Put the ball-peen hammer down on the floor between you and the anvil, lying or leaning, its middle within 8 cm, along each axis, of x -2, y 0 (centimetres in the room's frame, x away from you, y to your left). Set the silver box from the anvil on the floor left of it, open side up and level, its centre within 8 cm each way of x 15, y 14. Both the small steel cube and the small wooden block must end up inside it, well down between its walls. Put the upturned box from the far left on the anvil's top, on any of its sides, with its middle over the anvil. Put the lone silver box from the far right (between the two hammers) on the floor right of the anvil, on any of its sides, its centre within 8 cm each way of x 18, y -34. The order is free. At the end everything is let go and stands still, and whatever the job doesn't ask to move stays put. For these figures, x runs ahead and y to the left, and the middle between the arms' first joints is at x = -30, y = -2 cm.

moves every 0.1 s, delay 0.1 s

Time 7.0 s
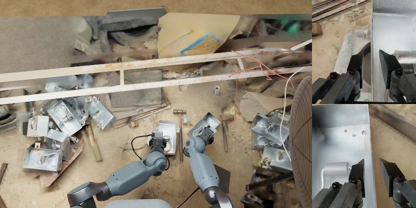C567 R590882362541580543572500430013e571786249 L516865350503579562600503492012e433784260

hold
Le495496508
Re506497504 Le495495510
R500491500e510497501 L500493501
R500483501 L500488501
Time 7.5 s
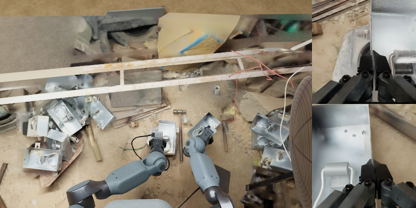C567 R589882361542580543572500430002e572785249 L515865350503579562600503492002e432783261

R499477504 L502484502
R499475505 L503483502
R501484504 L503488502
R501492503 L502493503e496496507
R501497501 L502497502e497496507
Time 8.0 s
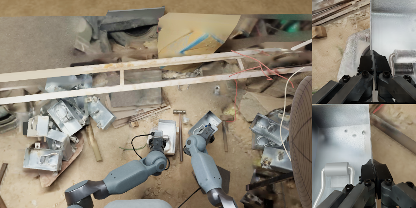C567 R589874362542580543572500431002e575785247 L515860349502579561600503492002e430782261

R501498502 L502496503
R501497503 L502497502
R501497503 L502497502
R501497503 L502498501
R500498502
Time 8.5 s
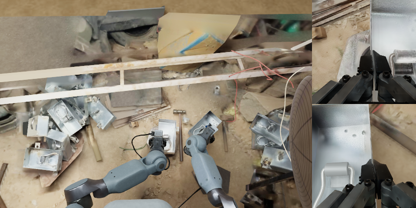C567 R590874361541580543572500431002e576785247 L515860350503579562600503492002e430782263

R499499502
R499499501
hold
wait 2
R500501497500499500498 L492495497500504500498
R500501495500497500498 L484490494500508500498
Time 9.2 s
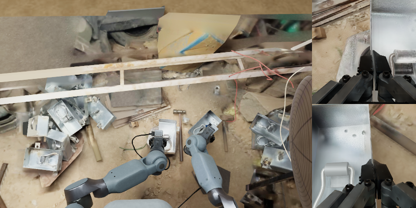C567 R589873362541580543572500431002e576785246 L515859349504579562600503491002e428781263

R501502493500493499498 L476487492500514500499
R501503492499491499498 L477485490500519499499
R500503492499490500498 L474486490501520500498
R500502493500490500498 L473488490501520500498
R500503492500491500498 L472492489500520500498
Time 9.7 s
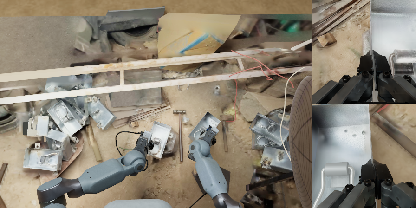C567 R590874359535580549581500441002e582783241 L501854344521579558593503463002e404772262

R500504492500491500498 L470494489500520500498
R500503493500490500498 L469497489501519501498
R501503493499490499498 L469500489501519501498
R501504493499490499498 L470505489500519500498
R500505493500490500498 L469510491500519501498
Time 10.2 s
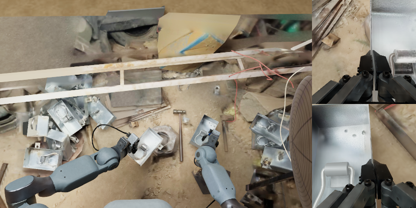C567 R590875357525580554590500457002e591780236 L484852336543578545570502429002e383755262

R501505493500493500498 L469517493500518501499
R502505493499495499498 L472520494499518501498
R500505495 L475523495499518501498
R501506495 L477524497500518501499
R501507495 L480525498500518501498
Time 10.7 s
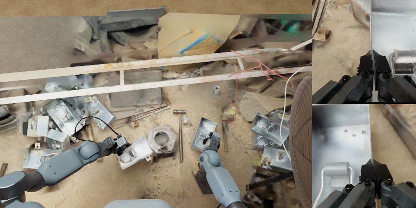C567 R590877355521580556594500465002e594778234 L472860332556578529544502410002e379748265

R501508495 L483525498500518501498
R500508496 L485523500500518501498
R500509496 L486522500500518502498
R501508497 L487520502500518502498
R501508498 L487519502500518501498
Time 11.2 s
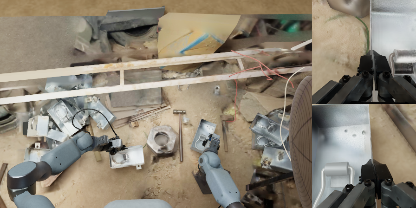C567 R590880353521580556594500465002e594778234 L464871330562578508509503400002e387750274

R501505500 L488518503500512501498e524514513
R501502501 L488517503500506502498e519512507
L493510501499502501498
L496508500
L497508499
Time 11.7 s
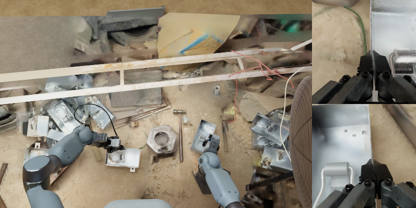C567 R590882353521580556594500465002e593779234 L460877331562579497491503400002e396754280

L497506499
L498506498
L498507499
L499509498
L498509499
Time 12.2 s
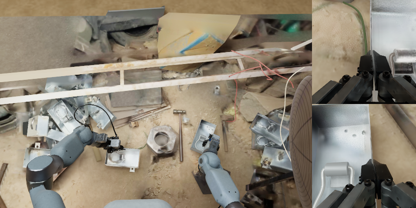C567 R590882353521580556594500465002e593779234 L460880332562579497491503400002e398756280

L498506499
L498503499
L499502498
L499502498
hold
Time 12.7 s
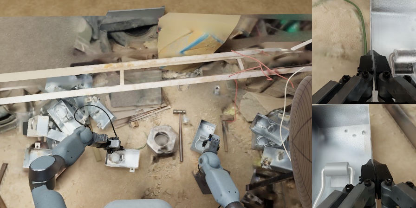C567 R590882353521580556594500465002e593779234 L459881331561579497491503400002e400757280

hold
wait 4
R500500500500500500524 L500499500500500499524
R500500499500500500524 L500499500500500500524
R499501498500500500520 L499501500500500501519
R499502497500500500507 L499501500500501500506
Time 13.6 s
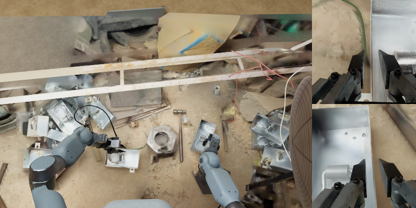C567 R591881354522580557593500464022e593779234 L460881331562578497492502400022e399757280

R499493496 L497491500500497500500
R499484497 L498481500500492501500
R499472501 L502464501500487500500
R497466502 L508453501499485499500
R487467505 L511450504499484499500
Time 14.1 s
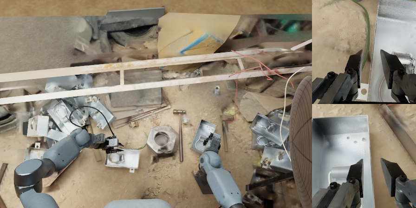C567 R590874353522580556593499464026e595777233 L458873332560580506507502400025e389751275

R479471507 L513452509500484499500
R472482509498498501500 L515461516500484499500
R469490511497496502500 L514469523500484499500e494500490
R480495509499497501500 L510481516500491499500e499504494
R480498508498497501500 L509490519500490499500
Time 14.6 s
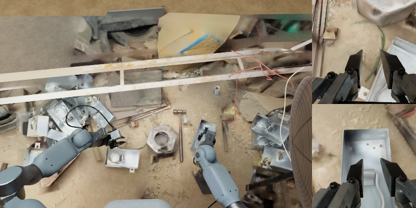C567 R580864357519581555594499467026e594778235 L464854339556580522535501407025e379745268

R474501508496496500500 L508496527499484501500
R469500512496496501500 L514498531499482500500
R470500511496496501500 L515502531499483500500
R474501510496496501500 L511510528499483501500
R474503509496495501500e499496524 L509513526499482500500
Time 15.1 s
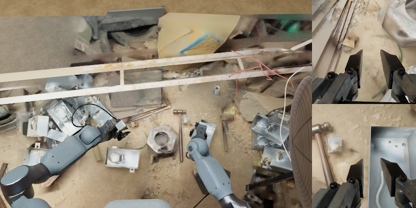C567 R567864362515585550597499474026e590780242 L471853353546581536561500421025e384751269

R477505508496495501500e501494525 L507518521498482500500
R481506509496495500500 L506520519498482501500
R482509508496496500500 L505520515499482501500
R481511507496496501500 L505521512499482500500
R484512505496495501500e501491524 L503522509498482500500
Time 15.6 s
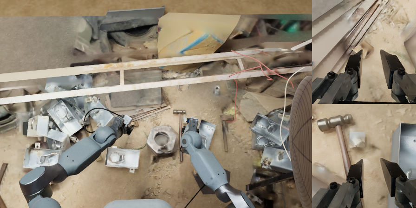C567 R556866366509589545598499482026e587779252 L477862364531582547583500445025e396762270

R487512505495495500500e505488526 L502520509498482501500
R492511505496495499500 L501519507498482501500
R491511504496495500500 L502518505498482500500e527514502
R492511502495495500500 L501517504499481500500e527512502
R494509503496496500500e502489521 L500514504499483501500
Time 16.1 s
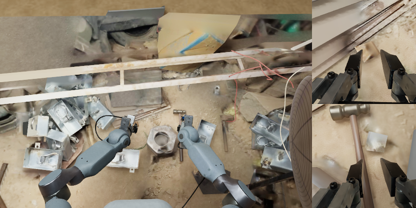C567 R550872368504592539600499491026e587775262 L479871369513584553597500475025e410772270

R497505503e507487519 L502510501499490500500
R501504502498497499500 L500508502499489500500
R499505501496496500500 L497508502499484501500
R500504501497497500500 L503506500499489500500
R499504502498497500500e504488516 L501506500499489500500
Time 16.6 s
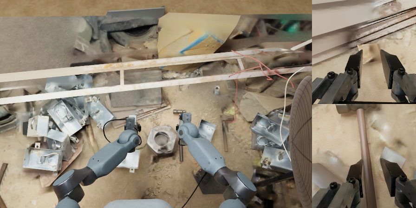C567 R548875369501594534600500497026e587771269 L481875372499585553600502499025e422776270

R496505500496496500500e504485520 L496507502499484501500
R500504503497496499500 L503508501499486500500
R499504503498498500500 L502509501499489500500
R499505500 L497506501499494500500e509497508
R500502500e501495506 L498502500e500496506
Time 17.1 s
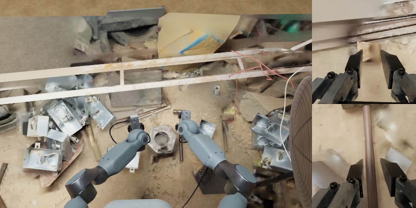C567 R546877370498596529600501502026e588768275 L482878373488585551598502520025e433778271

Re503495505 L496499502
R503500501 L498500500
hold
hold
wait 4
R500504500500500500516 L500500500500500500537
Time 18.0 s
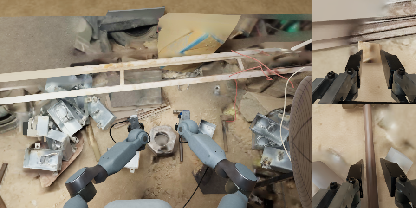C567 R546877370498596529600501502026e588766277 L482878374487585550598502521025e433777272

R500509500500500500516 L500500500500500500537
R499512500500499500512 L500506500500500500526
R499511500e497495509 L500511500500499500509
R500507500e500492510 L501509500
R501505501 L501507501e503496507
